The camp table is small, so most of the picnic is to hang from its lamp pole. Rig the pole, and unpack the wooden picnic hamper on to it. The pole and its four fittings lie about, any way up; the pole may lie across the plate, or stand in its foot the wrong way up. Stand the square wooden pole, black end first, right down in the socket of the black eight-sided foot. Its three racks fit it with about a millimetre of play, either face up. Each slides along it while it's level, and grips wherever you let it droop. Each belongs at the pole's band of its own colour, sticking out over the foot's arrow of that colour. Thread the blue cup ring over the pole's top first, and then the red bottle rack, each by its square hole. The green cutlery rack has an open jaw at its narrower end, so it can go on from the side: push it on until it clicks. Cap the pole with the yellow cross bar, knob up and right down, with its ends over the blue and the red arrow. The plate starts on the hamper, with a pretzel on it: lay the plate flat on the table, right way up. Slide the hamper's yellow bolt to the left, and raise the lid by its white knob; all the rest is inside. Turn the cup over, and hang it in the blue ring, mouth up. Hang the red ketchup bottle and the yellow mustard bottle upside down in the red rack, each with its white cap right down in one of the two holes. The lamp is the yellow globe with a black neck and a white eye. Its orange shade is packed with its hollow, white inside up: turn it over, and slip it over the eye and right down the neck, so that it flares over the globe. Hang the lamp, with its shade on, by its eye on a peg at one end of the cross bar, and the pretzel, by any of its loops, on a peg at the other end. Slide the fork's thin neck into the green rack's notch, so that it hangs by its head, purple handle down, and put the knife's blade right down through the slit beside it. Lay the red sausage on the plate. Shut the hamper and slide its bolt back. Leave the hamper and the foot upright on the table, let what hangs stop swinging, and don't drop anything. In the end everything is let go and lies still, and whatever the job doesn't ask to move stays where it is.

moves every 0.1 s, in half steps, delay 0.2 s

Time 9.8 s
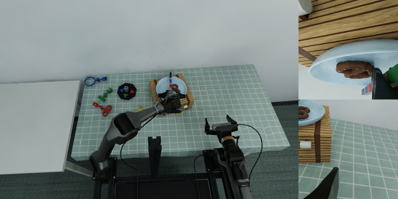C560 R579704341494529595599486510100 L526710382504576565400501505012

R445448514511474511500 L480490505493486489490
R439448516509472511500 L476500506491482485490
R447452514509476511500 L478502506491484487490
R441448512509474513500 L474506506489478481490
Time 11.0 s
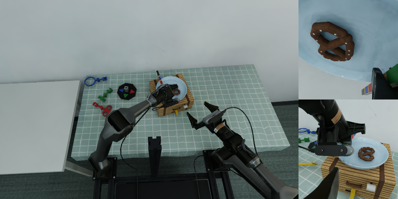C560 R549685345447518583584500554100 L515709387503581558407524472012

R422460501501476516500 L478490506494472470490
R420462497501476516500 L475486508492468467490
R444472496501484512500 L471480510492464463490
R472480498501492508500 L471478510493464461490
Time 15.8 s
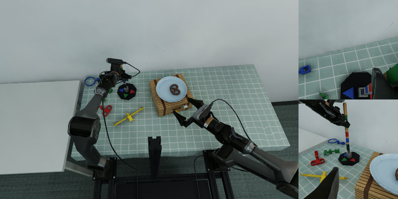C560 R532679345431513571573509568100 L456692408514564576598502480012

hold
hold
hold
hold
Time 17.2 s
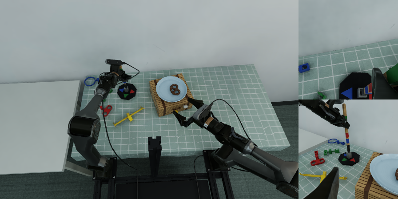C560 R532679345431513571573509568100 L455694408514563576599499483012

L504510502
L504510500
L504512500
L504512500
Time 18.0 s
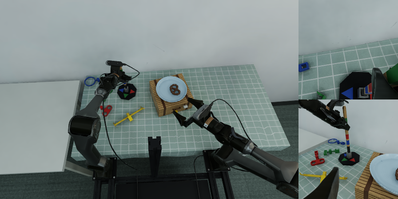C560 R532679345431513571573509568100 L455696408514563576599499483012

L504508500
L504508500
L504508500
L504508500
L504508500
L504502500
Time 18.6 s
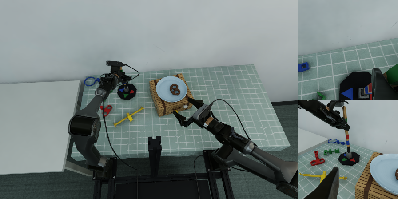C560 R532679345431513571573509568100 L455697408514563576599499483012

hold
L502496500
hold
hold
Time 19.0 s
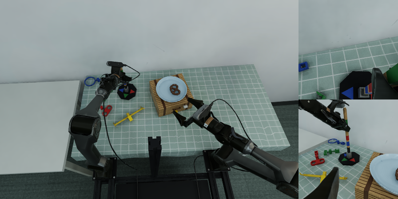C560 R532679345431513571573509568100 L456698408514563576598500483012

hold
L500508500
L500518500
L500524502
L500520502
L498520502
L498518500
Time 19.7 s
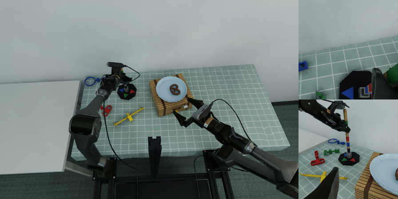C560 R532679345431513571573509568100 L456700408514563576598500483012

L498520500
L498522502
L498520502
L498514502
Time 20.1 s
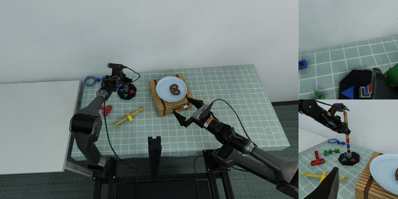C560 R532679345431513571573509568100 L456702408514563576598500483012

L498508500
L498506500
L496504500
L498504500
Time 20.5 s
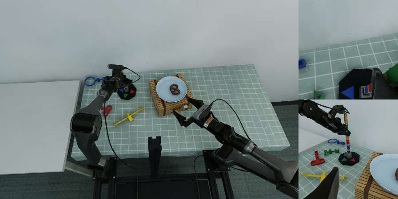C560 R532679345431513571573509568100 L456704408514563576598500483012

L498504500
L498502500
hold
hold
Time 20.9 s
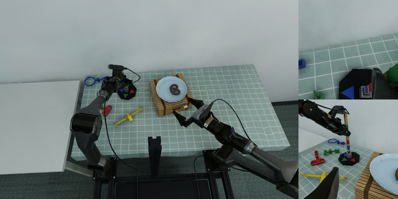C560 R532679345431513571573509568100 L456704408514563576598500482012

hold
L500500500500500500515
L500500500500500500515
L500500500500500500512
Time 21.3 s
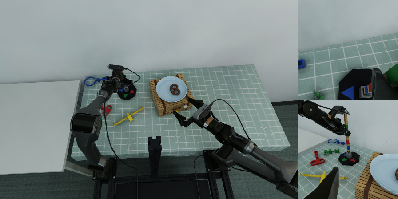C560 R532679345431513571573509568100 L456704408514563576598500482014

hold
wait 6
L493488483
L488474465
L479468456498498502500
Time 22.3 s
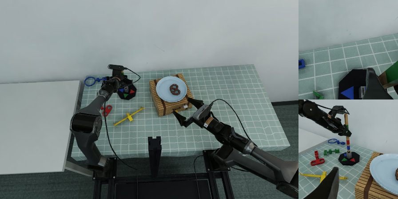C560 R532679345431513571573509568100 L456704408514563576598500482026

L471466458
L452488473496494504500
L439508486496492506500
L430524499495492508500
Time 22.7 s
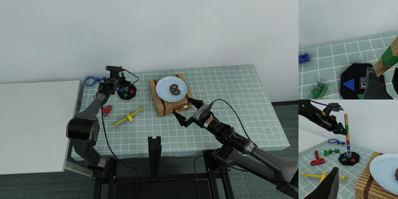C560 R532679345431513571573509568100 L452700402513564576599500484026

L423530509495492508500
L423534517495492508500
L424538527497492508500
L427538535497492510500
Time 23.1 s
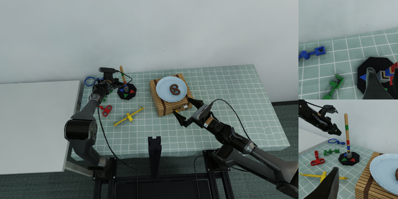C560 R532679345431513571573509568100 L440705402507567574599503488026

L427534541499494510500
L448516535502496506500
L447516537502496506506
L443520540502496504506
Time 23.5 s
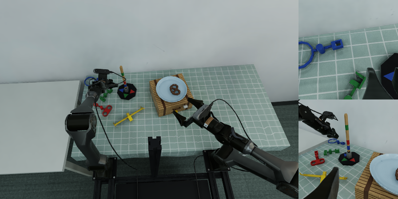C560 R532679345431513571573509568100 L429714406501570571599507491026

L433528546500494504500
L448520535
L448518535500494498500
L445518536500494496500
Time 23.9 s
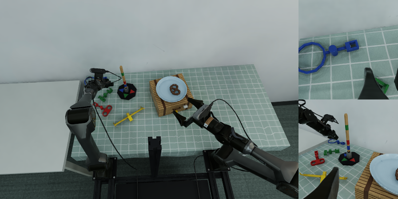C560 R532679345431513571573509568100 L421719412498571570599508494031

L443520538500492494500
L450520531498494494500
L469510520
L475506516498498496500
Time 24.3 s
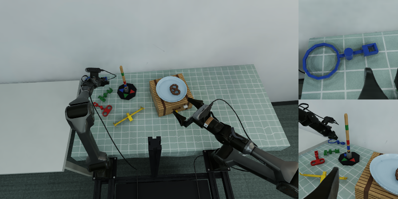C560 R532679345431513571573509568100 L412724417497572570600505499031

L479504515500498496500
L477506514500496494500
L479504513500496494500
L481502513
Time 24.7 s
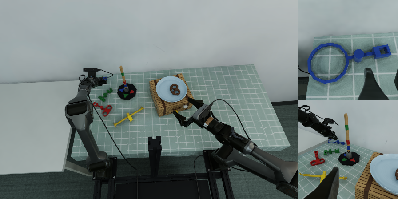C560 R532679345431513571573509568100 L409727419497572569600503501031

L483500511
L485500511500498496500
L485500511
L487498509
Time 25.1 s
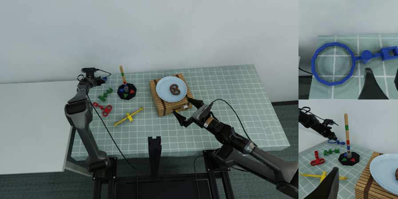C560 R532679345431513571573509568100 L406729420497573569600502502031

L491494507
L496492506
L498490504
L498490504
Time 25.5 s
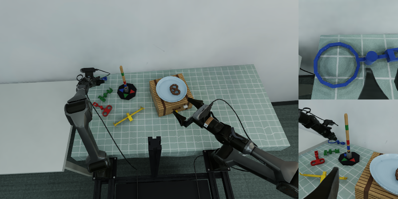C560 R532679345431513571573509568100 L405730421497573568600501503031

L498490504
L498492502
L500494502
L500496500
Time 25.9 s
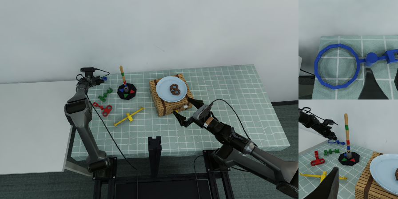C560 R532679345431513571573509568100 L404729422498573569600500503031

hold
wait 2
L499512516
L498522530
L500522528
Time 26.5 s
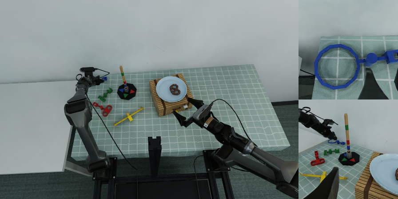C560 R532679345431513571573509568100 L404729422498572569600500503031

L502528524
L504528522
L504526522
L505522518
